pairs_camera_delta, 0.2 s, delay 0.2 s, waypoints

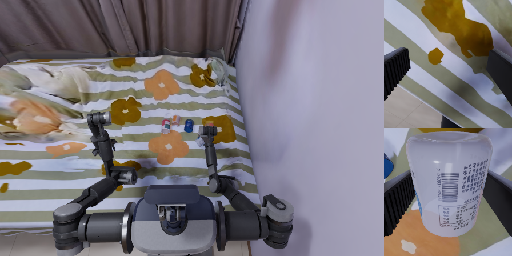R 70 94 1631, -19 23 96, 56 82 -8, 61. L -503 153 1338, -5 58 81, 75 -51 42, 74. Camera 1487, 3 -53 -84

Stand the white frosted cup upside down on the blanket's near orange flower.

R: position x=-4 y=-14 z=-10 rotation rx=+13.2 ry=+3.0 rz=-11.4 grip=-3 | L: position x=+0 y=+0 z=+0
